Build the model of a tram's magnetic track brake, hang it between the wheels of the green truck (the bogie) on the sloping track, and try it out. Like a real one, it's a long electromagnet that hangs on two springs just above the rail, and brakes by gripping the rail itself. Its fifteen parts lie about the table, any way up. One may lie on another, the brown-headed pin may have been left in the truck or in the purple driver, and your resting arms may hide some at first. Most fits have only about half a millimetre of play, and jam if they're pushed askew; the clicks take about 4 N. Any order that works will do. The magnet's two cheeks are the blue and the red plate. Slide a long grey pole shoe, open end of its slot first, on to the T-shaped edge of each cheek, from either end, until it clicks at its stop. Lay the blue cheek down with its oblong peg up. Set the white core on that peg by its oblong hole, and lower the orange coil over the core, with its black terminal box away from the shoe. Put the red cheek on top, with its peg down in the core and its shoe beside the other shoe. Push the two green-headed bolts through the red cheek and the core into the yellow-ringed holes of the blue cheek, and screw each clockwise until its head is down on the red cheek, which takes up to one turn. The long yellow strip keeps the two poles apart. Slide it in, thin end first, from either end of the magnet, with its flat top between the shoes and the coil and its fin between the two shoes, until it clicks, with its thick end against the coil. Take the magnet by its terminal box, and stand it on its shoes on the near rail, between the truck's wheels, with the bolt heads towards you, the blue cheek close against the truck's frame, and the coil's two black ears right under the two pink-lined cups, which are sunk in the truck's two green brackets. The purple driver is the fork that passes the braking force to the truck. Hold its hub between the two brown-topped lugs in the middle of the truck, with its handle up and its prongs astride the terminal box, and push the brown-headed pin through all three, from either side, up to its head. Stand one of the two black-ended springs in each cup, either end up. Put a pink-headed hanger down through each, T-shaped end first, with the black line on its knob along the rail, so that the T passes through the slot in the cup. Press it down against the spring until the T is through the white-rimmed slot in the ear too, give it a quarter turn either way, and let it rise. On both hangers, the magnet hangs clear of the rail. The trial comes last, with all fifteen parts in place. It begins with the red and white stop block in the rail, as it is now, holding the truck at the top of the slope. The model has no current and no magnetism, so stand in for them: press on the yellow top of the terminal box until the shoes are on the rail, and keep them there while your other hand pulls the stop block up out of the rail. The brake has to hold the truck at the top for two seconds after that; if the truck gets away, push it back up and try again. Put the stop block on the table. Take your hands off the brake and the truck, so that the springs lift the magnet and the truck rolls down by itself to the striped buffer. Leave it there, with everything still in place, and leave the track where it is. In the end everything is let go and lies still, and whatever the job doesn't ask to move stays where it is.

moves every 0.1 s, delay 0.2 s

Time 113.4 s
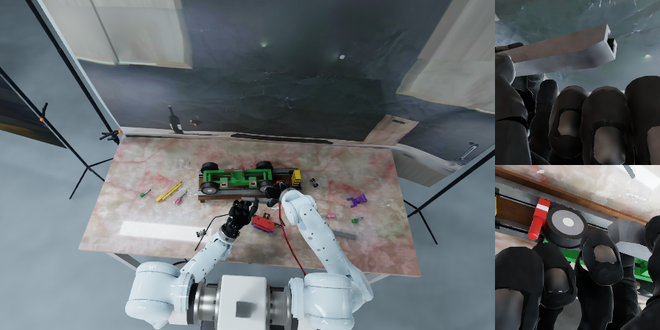C556 R516754381452586486492479403012e585742295 L504753378577514562498403525031e421752280

L492498492
L496499495
L496499496
L495498495
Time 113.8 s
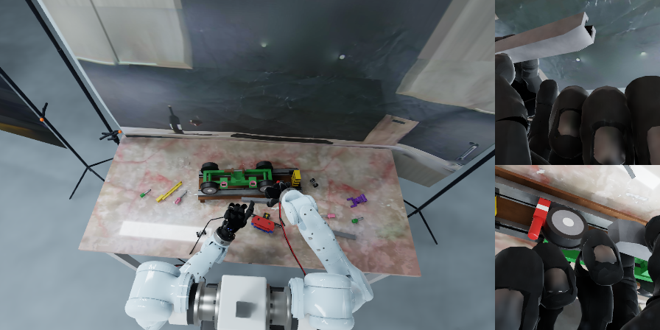C556 R516754381452586486492479403012e585742295 L500753375577514562498403525031e417751277

L494499495
L494499495
L495499495
L498499497
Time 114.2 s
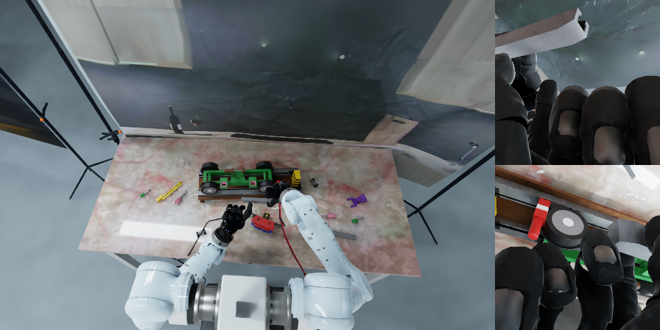C556 R516754381452586486492479403012e585742295 L498752374577514562498403525031e416750276

hold
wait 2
R508498494501502500490
R515496489502504500490
R523493484504505500490
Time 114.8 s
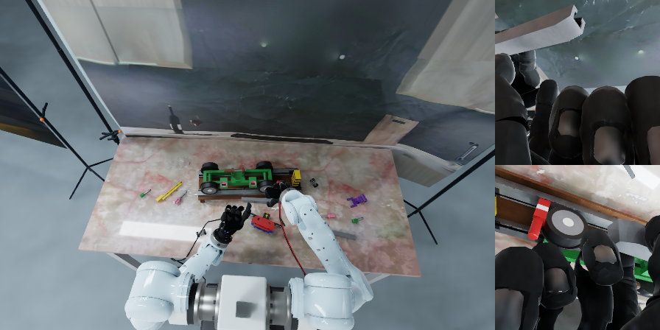C556 R517754381452586486491479403012e585742294 L497752373577514562498403525031e415750275

R526491480504506500490
R521493482503505500490
R521496482503505500490
R526498479503506500490
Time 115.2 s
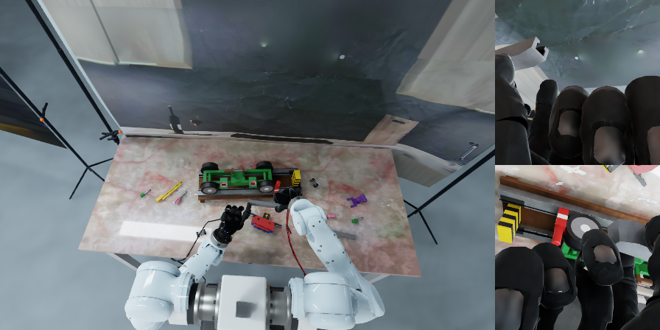C556 R526751374451587494484484403012e591740283 L497752373577514562498403525031e415750275

R526499479503506500490
R521512483502505500490
R517526485501504500490
R514531486501503500490
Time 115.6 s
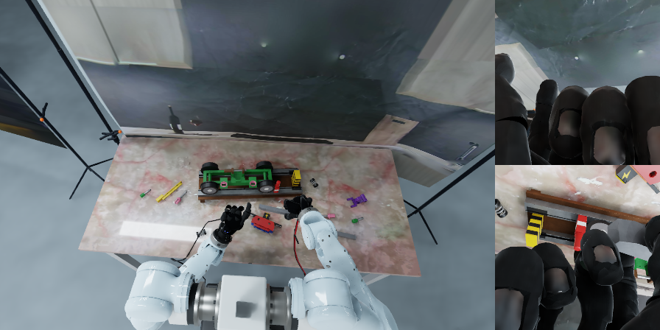C556 R535751367451587502476489403012e595735267 L497752373577514562498403525031e415750275

R513532488500503500490
R513534489500503500490
R512533489500503500490
R512534488500503500490
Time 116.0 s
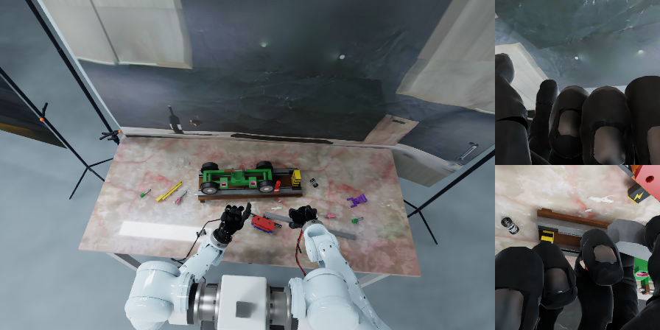C556 R541762362451587507472492404012e593731252 L497752373577514562498403525031e415750275

R512535489501503500490
R512534489500503500490
R510534489500503500490e498494489
R511535489e498495491
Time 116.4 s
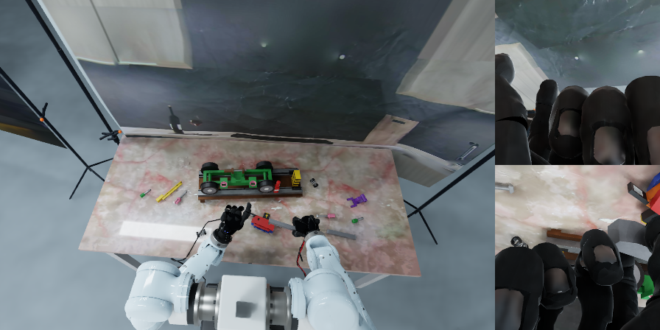C556 R546776358452587511468494405012e590728243 L497752373577514562498403525031e415750275

R511535488500502500490
R511534489500503500490
R510534490500503500490
R509530491500502500490
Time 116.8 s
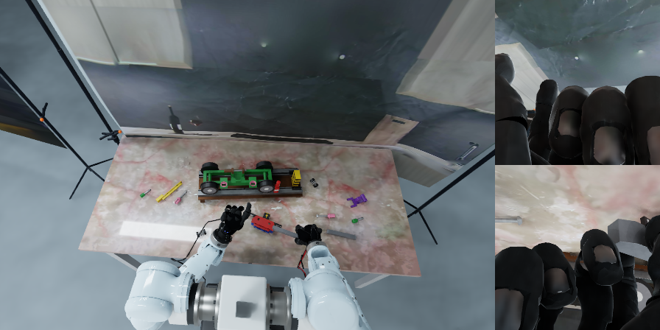C556 R550787355452587514465496406012e588727239 L497752373577514562498403525031e415750275

R506520493
R504517495500501500490
R502516497
R502516497
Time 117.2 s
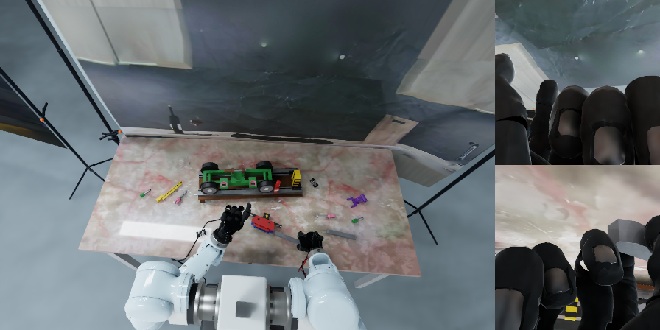C556 R554799352453587516462496407012e585728238 L497752373577514562498403525031e415750275

R502512498501501500490
R501510498
R500506499
R500505501
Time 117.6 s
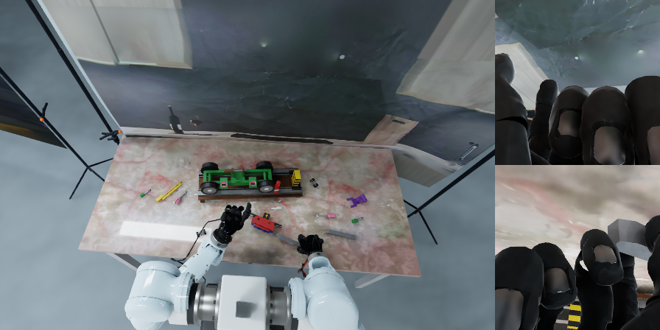C556 R555805351453586517461497408012e584729238 L497752373577514562498403525031e415750275

R499506501
R499507500
R499507500
R499505500
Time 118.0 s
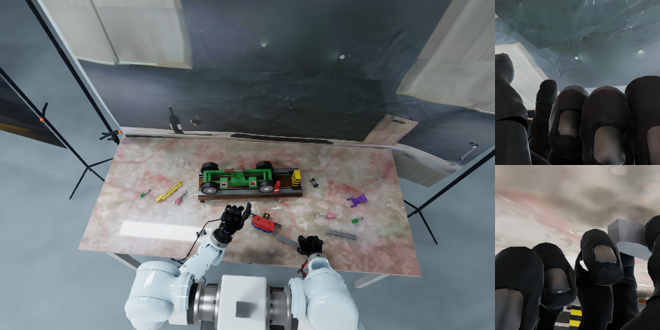C556 R555807350453586517461497408012e583730238 L497752373577514562498403525031e415750275

R498502500
R499500501
hold
hold
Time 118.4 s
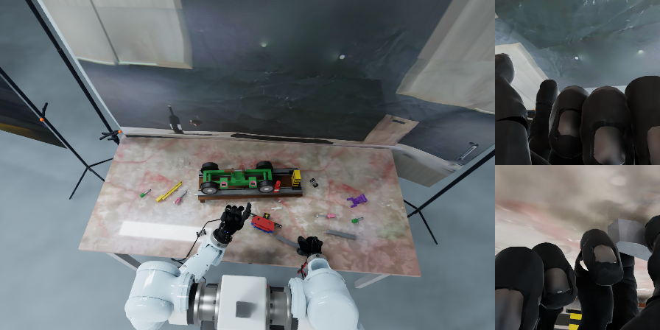C556 R555809350453586517461497408012e582730239 L497752373577514562498403525031e415750275

hold
L503506500496502503468
L506513501492504506468
L511520501487507510500
L514525501484509513500
L516527501482511514500
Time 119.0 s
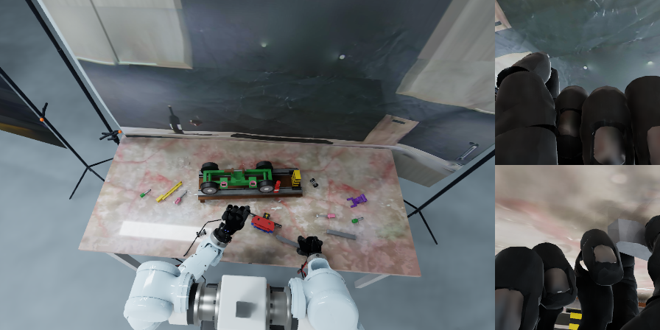C556 R555809351453586517461497408012e582731239 L499756373578525557506406533000e412749275

L517529501480512515500
L517529502480512516500
L517528503481511516500
L517528504481511515500
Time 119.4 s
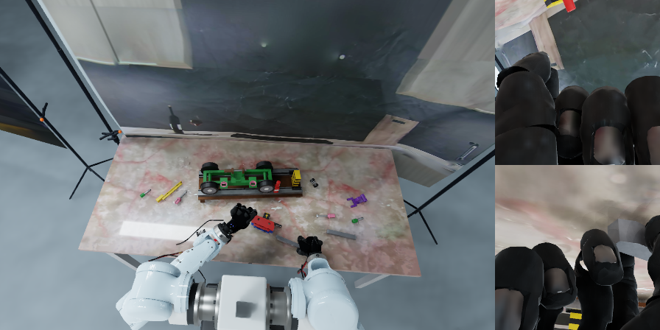C556 R555809351453586517461497408012e583731239 L505770373577556532532423556000e406747281

L518529504480511515500
L518530505480511516500
L519529505481512516500
L515528506485509512500
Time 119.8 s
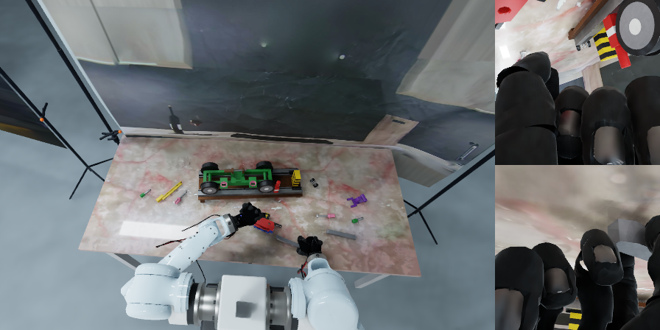C556 R555809351453586517461497408012e583731239 L512784373563578499558454567000e408747292

L512527506489506509500
L506525503494503505500
L503519502
L500512500
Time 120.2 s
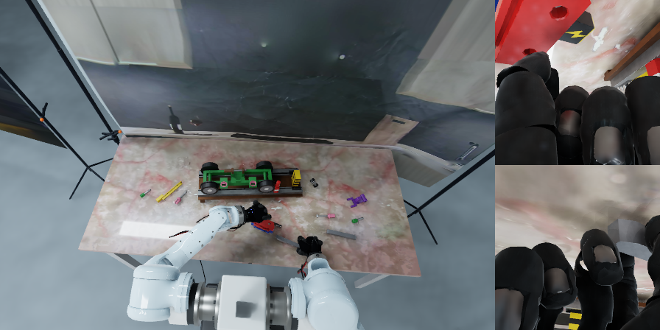C556 R555809351453586517461497408012e583731239 L517795375548584476572478566000e416748304

L501504500
L502499501
hold
hold
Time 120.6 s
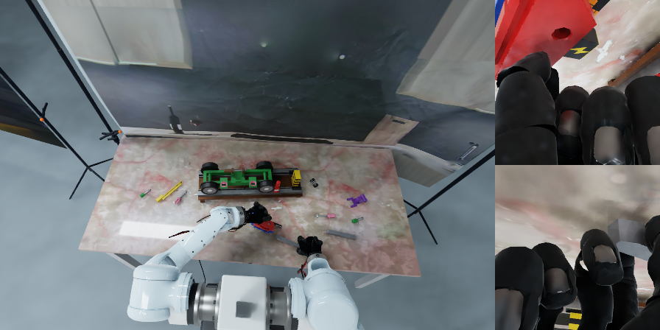C556 R555809351453586517461497408012e583731239 L518799375547585475572479566000e418748306

hold
L500502501
L500506501
L500507500
L500506500
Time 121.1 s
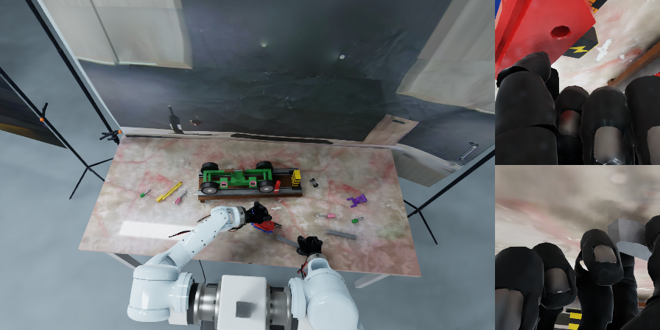C556 R555809351453586517461497408012e583731239 L518799375547585476572479566000e418748306

L500507500
L499507499
L498508498
L497508498
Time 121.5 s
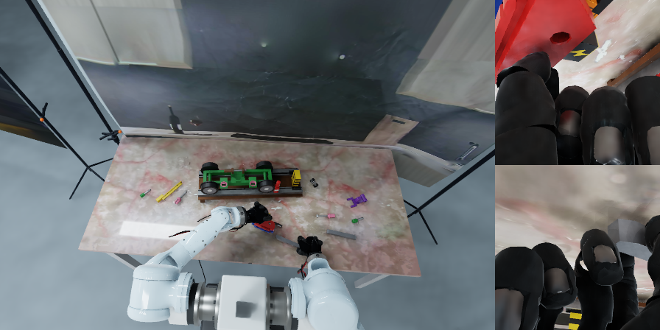C556 R555809351453586517461497408012e583731239 L518800375549584476572477566000e419748306

L497508498
L497508497
L497508497
L497508497
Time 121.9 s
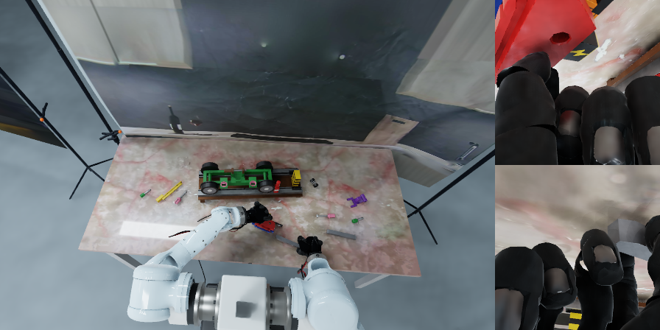C556 R555809351453586517461497408012e582731239 L519800376549584476572477566000e419748306

L497508497
L497508497
L497508497
L497508497
L497508497
L497507497
L497507497
L497507497
L497507497
L497508497
R497502501 L497508497
R495503503 L497508497
R496502503 L497508497
R496502504 L497508497
R495503504 L497508497
R496503503 L497508497
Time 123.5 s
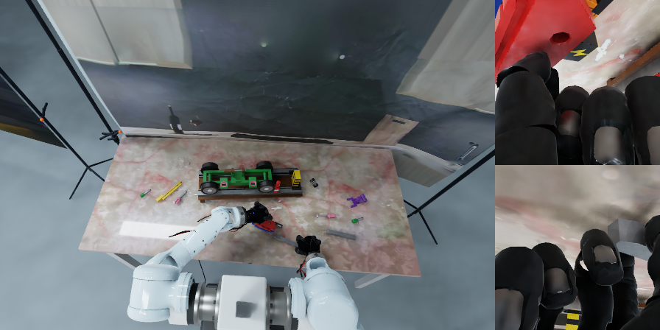C556 R553809352453586517461497408012e582732240 L519800376549584476572477566000e419748306

R496502502 L497508497
R496501502 L497508497
R495501502 L497508497
R495501502 L497508497
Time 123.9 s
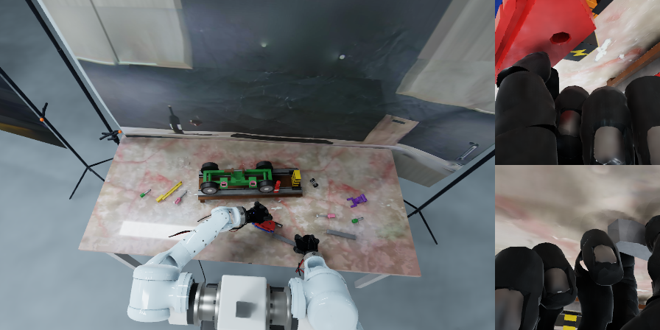C556 R551810353453586517461497408012e581733241 L519800376549584476572477566000e419748306

R497501504 L497507497
R498501506 L497507497
R499500505 L497508497
R498500503 L497508497
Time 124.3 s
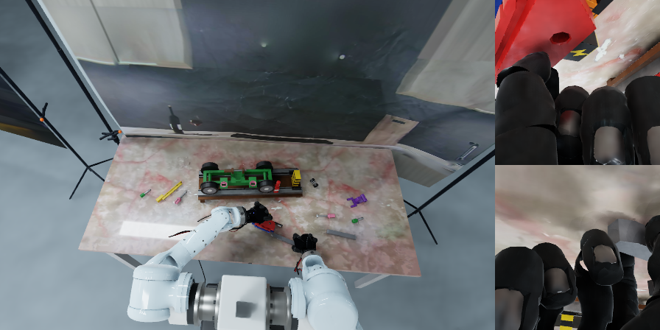C556 R550810354452586517461497408012e580734242 L519800376549584476572477566000e419748306

R498501503 L497507497
R497500503 L496507497
R497500502 L496508497
R496501502 L497508497
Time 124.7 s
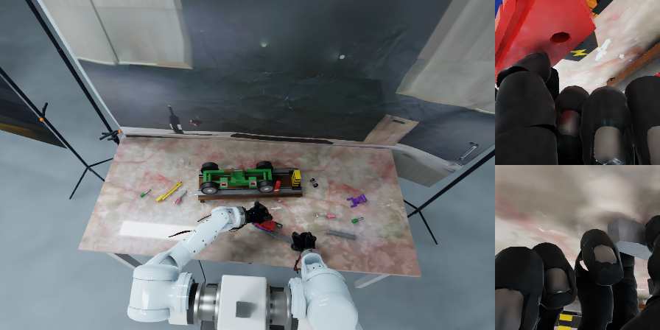C556 R549810356452586517461497408012e580735243 L519800376549584476572477566000e419748306

R495501502 L497508497
R495500501 L496508497
R495500500 L496508497
R494500500 L496509497
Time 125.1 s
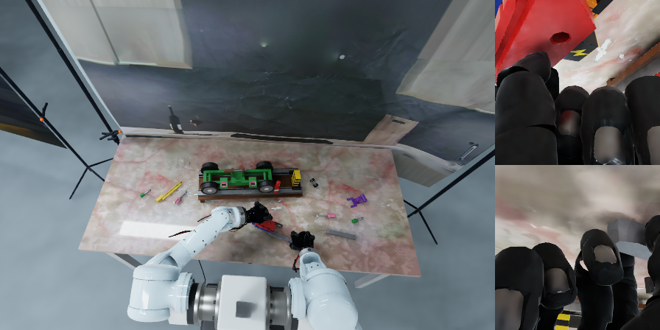C556 R547810357453586518461498408012e579736244 L519800376549584476571477566000e419748306

R494500501 L496509497
R494500501 L496509497
R494500501 L496508497499500503500
R494500501 L496508497499500503500
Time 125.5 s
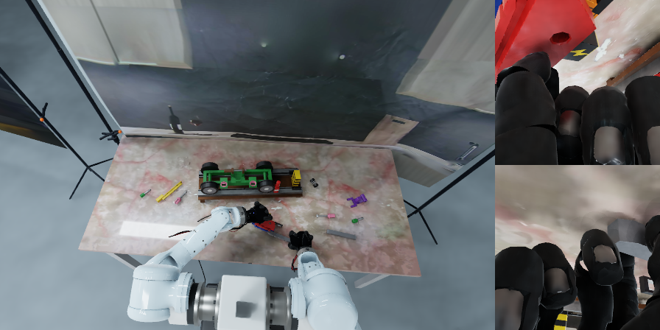C556 R546810357453586518461497408012e578737244 L519800376549584476571477566000e419748306

R494500501 L496508497
R496500500 L496508497
L496509497
L496509497
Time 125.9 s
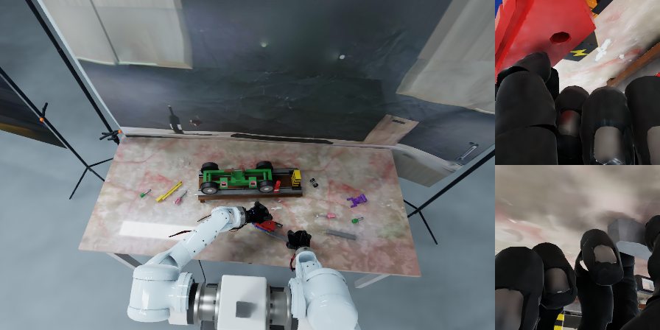C556 R544810358453586518461497408012e577738245 L519800376549584476572477566000e419748306

L496509497
L496509497
L496509497
L496509497
L496509497
L496509497
L496509497
R496500501 L496509497
R492500503 L496509497
R488500505 L496509497
R486500507 L496509497
R484500507 L496509497
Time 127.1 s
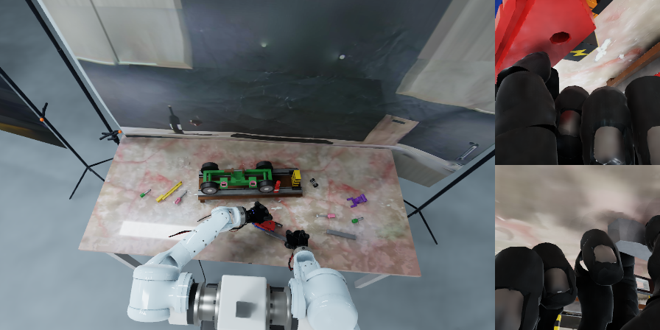C556 R541810358453586517461497408012e576739245 L519800376549584477572477566000e419748306

R484500507 L496509497
R485500507 L496509497
R487500506 L496509497
R490500505 L496510497
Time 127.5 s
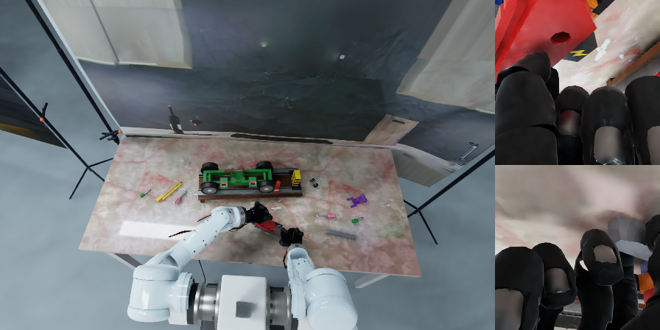C556 R535810361453586517461497408012e573742248 L519800376549584477572477566000e419748307

R492500505 L496509497
R495500503500500500517 L496509497
R499500502500500500517 L496509496
R501500501500500500510 L496509496
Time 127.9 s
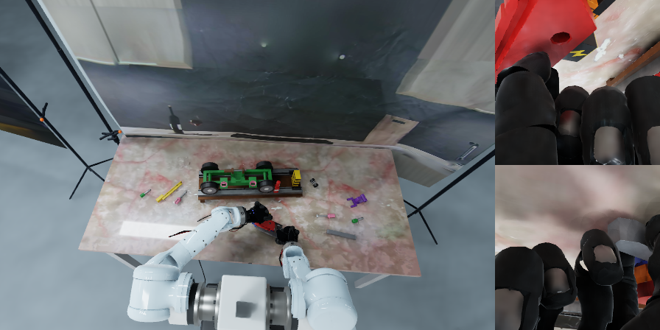C556 R531810363453586517461497408012e571743250 L519800376549584477572477566000e419748307

R502500501 L496509497
R502500501 L496509497
R502500501 L496508496
R502500501 L496508496
R509499498 L496509497
R516499495 L496509497
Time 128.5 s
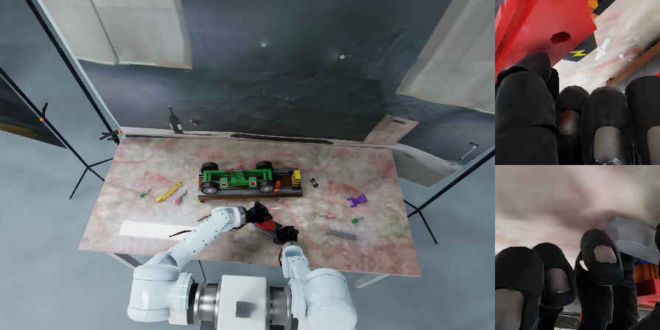C556 R530810363452586517461497408023e571743250 L519800376549584477572477566000e419748307

R519499493 L496509497
R519499493 L496509497
R512499496501501500476 L496509497
R505499499501501500476 L496509497
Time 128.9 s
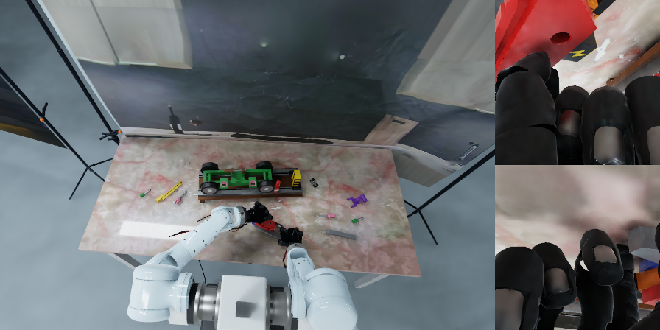C556 R536810360452586517461497408023e574741248 L519800376549584477572477566000e419748307

L496509496
L496509497
L496509497
R497499502 L496508496
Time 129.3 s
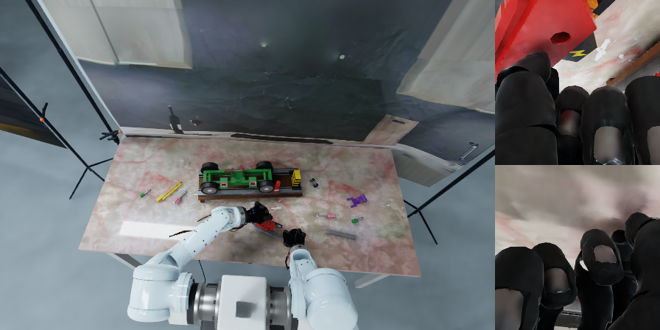C556 R538810360453586518461497408000e575740246 L519800376549584477572477566000e419748307

R493499503 L496508496
R491500503 L496508497
R491501503 L496509497
R491501503 L496509497
R490501503 L496509497
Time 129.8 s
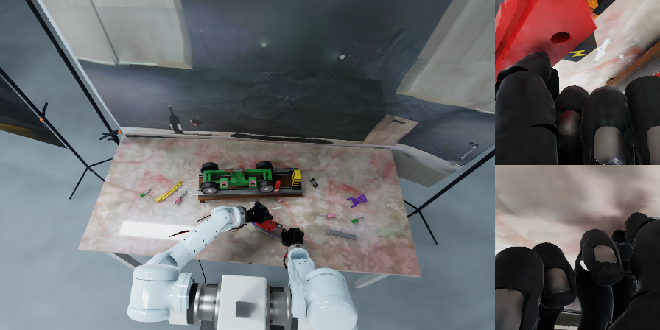C556 R536810361452586518460498408000e574741247 L519800376549584477572477566000e419748307

R490501503 L496509496
R490501503 L496509496
R490501502 L496509496
R491500502 L496509496
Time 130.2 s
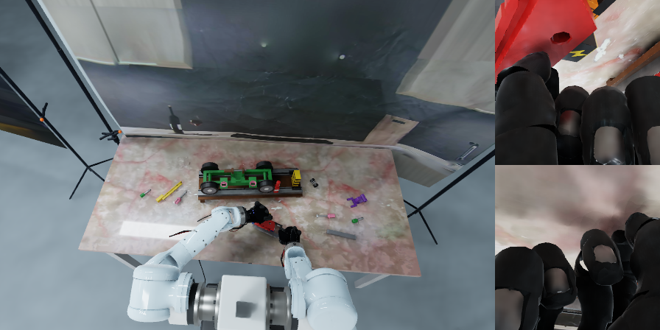C556 R532810362453586518460498408000e572743249 L519800376549584477572477566000e419748307

R492501502 L496509496
R493501501 L496509496
R494501500 L496509496
R494501500 L496509496
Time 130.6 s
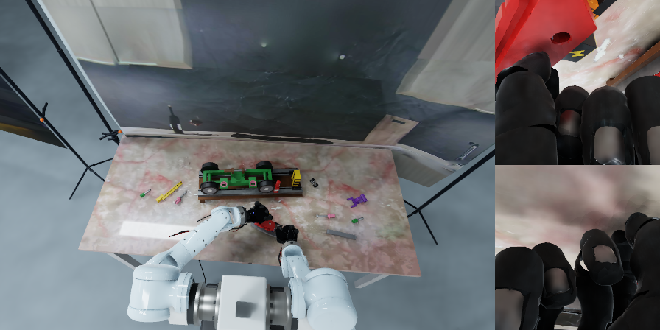C556 R530809364453586519460498408000e570744250 L519800376549584477572477566000e419748307

R493501500 L496509496
R493501500 L496509496
R492500500 L496509496
R492500500 L496509496
